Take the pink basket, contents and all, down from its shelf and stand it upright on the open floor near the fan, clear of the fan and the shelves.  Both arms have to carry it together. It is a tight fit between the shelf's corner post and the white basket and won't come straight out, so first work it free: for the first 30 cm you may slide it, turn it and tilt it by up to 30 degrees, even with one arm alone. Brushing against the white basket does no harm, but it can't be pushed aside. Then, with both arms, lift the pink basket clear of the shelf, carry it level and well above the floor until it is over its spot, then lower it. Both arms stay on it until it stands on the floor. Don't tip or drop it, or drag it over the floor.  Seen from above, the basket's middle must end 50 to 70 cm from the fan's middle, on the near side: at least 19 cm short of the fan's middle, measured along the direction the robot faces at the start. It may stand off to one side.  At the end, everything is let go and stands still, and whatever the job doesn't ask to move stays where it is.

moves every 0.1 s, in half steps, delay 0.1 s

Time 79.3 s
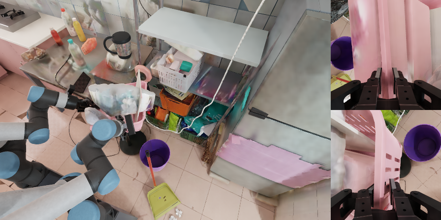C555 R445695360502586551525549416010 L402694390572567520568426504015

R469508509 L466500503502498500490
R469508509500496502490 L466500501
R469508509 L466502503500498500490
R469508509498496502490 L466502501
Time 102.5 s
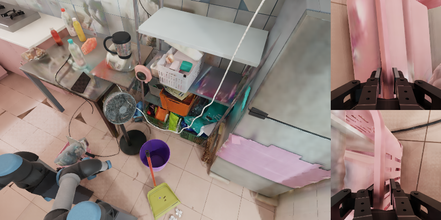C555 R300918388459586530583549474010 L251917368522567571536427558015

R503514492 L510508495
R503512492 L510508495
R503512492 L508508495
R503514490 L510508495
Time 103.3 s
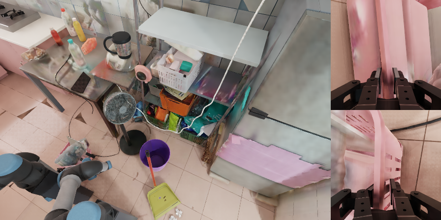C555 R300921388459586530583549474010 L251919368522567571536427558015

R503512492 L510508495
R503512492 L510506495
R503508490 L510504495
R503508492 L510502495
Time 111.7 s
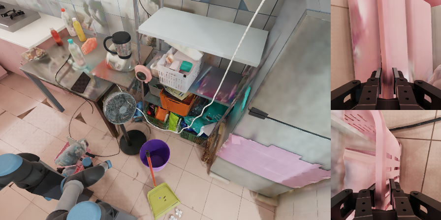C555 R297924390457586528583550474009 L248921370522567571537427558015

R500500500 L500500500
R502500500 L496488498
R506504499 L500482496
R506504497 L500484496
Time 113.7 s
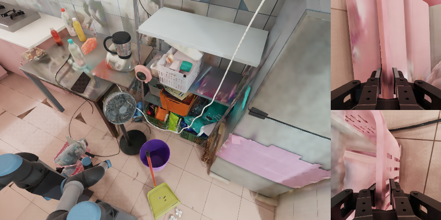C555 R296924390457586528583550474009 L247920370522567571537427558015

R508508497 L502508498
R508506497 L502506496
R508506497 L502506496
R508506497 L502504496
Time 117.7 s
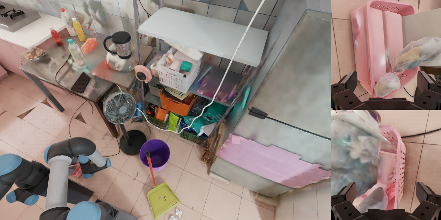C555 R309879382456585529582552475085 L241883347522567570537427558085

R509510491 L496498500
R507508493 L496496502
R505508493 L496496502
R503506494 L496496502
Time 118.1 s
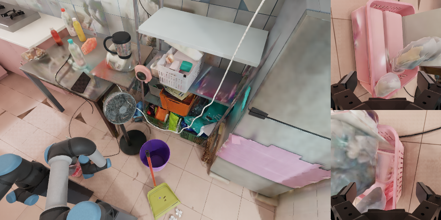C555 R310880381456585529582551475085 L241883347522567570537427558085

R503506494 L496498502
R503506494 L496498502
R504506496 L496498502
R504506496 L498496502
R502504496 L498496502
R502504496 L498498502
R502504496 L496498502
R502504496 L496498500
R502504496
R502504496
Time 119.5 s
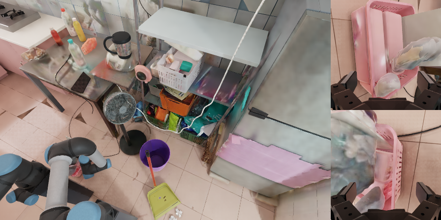C555 R310881381456585528582551475085 L241883347522567570537427558085

hold
hold
hold
hold
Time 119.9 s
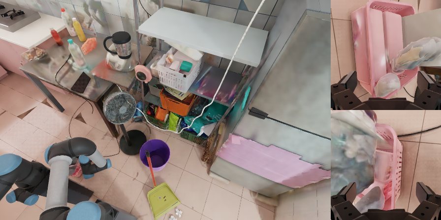C555 R310881381456585528582551475085 L241883347522567570537427558085

hold
hold
hold
hold
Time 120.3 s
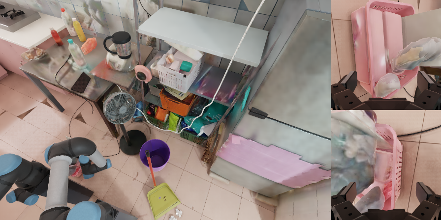C555 R310881381456585528582551475085 L241883347522567570537427558085

done
